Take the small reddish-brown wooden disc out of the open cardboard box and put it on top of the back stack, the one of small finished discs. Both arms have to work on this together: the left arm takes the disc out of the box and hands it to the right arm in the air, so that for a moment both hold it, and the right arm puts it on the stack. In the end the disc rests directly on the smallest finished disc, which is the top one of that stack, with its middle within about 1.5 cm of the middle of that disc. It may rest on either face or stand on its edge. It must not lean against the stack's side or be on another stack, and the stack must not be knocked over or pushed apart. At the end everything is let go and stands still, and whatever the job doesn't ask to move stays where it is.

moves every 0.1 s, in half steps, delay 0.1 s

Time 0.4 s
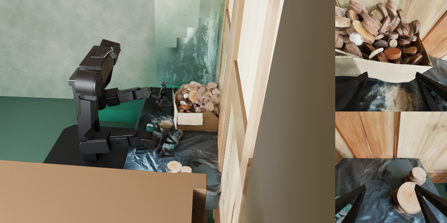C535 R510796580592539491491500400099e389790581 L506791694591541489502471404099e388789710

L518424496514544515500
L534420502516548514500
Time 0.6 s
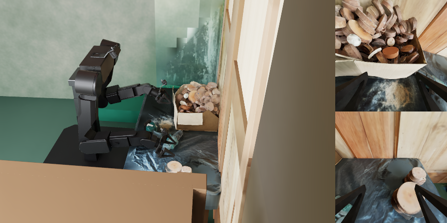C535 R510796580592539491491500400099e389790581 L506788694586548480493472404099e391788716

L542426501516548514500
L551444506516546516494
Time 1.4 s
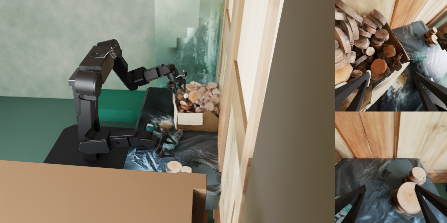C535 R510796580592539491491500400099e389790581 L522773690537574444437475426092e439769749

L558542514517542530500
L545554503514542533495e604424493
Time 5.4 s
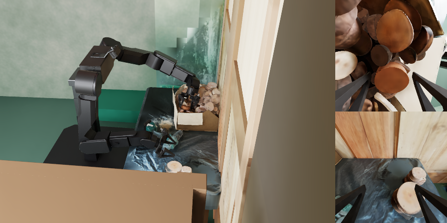C535 R510796580592539491491500400099e389790581 L529802690470585458416455470085e484729741

L498504502
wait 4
L500500500500500500463
L500500500500500500463
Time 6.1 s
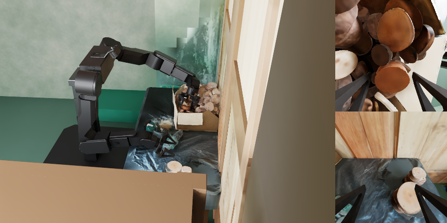C535 R510796580592539491491500400099e389790581 L529802690470585458416455470078e484729741

L500500500500500500477
L500500500500500500488
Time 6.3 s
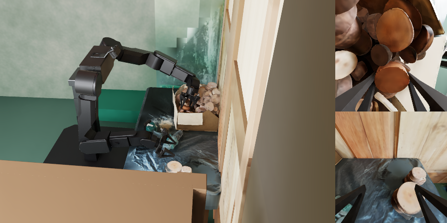C535 R510796580592539491491500400099e389790581 L529802690470585458416455471061e484729741

L500500500500500500488
L500500500500500500488
R500492500510498503500 L500492502
R498484502519496508500 L500486502
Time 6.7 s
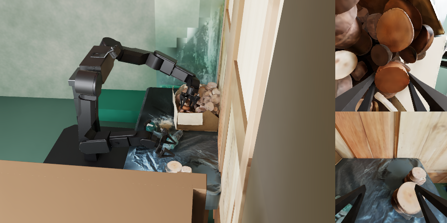C535 R509797581591542494492503400099e389790581 L529802690470585458416455470061e484729741

R500456500531494511500 L498472504
R506426499541492510500 L497460506
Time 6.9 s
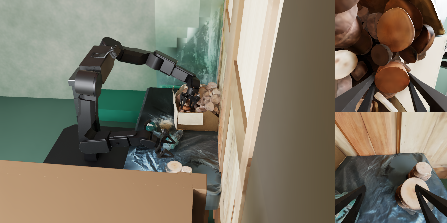C535 R508797582588547499493512401099e390791581 L528802689469585458416455470061e484729742

R510408499541492508500 L501436508496500496490e497450530
R509410505543492509500 L507418509493498495490e496436537
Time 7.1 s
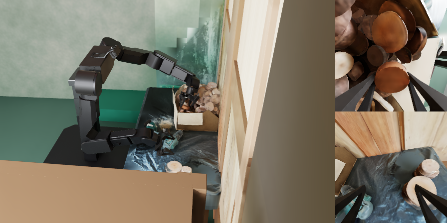C535 R509789584584552514496532405099e394791581 L527798688468584457417453470061e484726744

R506418513543492511500 L502386500480494486490
R506422521545492511500 L494366479460486482490
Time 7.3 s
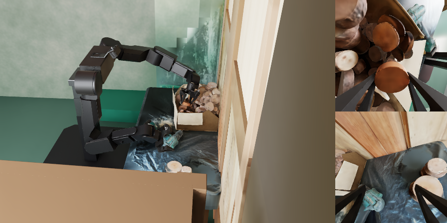C535 R508784585581554522496543410099e398791581 L529791689471584455416455470061e483722747

R506426534547492511495 L474376445449486479490
R508430535546492513495 L472390413449486475490
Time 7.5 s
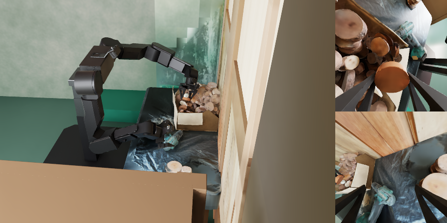C535 R508778588576554535496558418098e404791582 L528780686480578441416455470061e480718753

R509434543548490513500e557492486 L456422378449492475490
R511438547547492511500e552488476 L443454363447492480490
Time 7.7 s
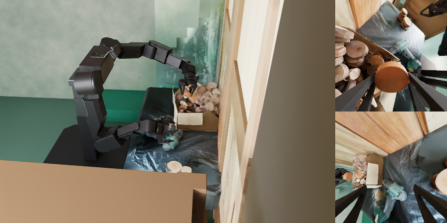C535 R509770594571549550493576436094e411791583 L528767673495565424412461472061e475719758

R507454547538488514500 L443478363450492483490e479584490
R512458553544488515500 L449480361450492481490e485600471
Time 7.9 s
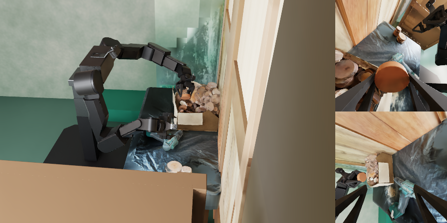C535 R509768597567547557491582444094e415790583 L526767664502555417412462472061e474723758

R521462562548488515500 L459474346444490482490
R525476566550490517500e538492514 L463476347444492482490
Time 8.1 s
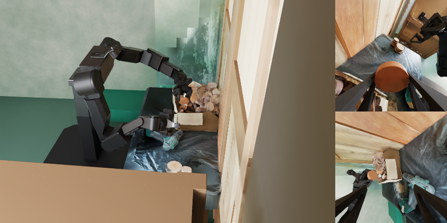C535 R511762605561538569488591460094e421789586 L522766647512535407410465475061e473735753

R526494551548490519495e524494499 L478480370446490482490
R520510538538488520495 L490484386448488484490
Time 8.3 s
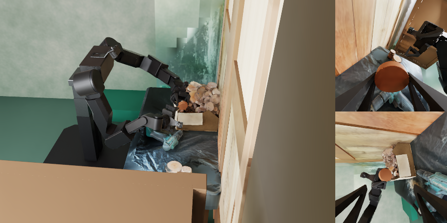C535 R512760612556527578484596478092e424789589 L520763633517515403408468479061e473745745

R521508524532494515500 L502492427463488490490
R516504520525496509500e510496497 L514498458475490497490e487554453
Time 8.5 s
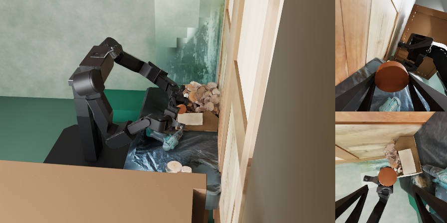C535 R515761614553521582479597488089e425788590 L518763623520500402407469481061e473752739

R509502509513496507500e502498480 L515496490488492497490e488530481
R503514492496498504500 L515498504494494503490
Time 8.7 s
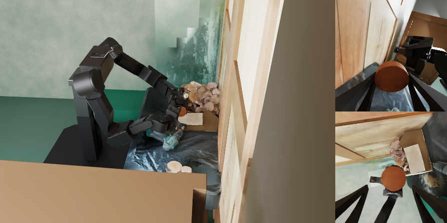C535 R515760617551516585478597495089e426788590 L520762621523495403407470480061e473755736

R505506491 L504498504
R503502494 L505496506
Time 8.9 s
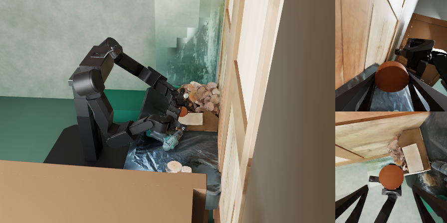C535 R515761617551517585477597495089e426788589 L520763621523496403407470479061e472756735

R503502494 L505494506
R503502494 L504494504
R503502494 L502494504
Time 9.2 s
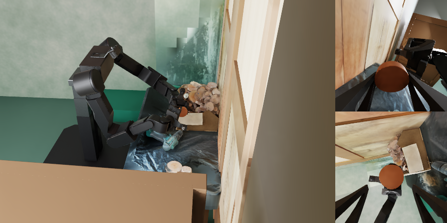C535 R515761617551517585477597495089e426788589 L520763622523495403407470479061e472756735

R501502494 L500496504
R502502496 L498498502
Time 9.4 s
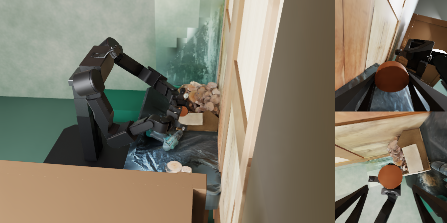C535 R516761616551517585477597494089e426788589 L521762622524495403407469479061e472756735

hold
hold
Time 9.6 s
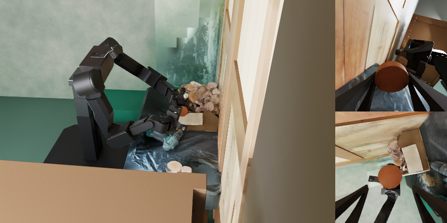C535 R516761616551517584477597494089e426788589 L521762622524495403407469479061e472756735

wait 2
R512502515
R519506526498500502500
R522506536e516494484
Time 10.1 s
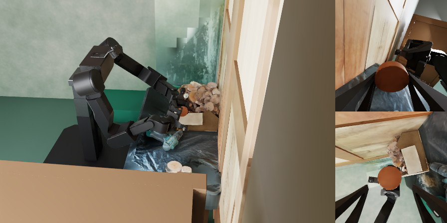C535 R518762616552519583476597492089e427788588 L521762622524495403407469479061e472756735

R517502540502494502500e512494477
R503506524500492502500
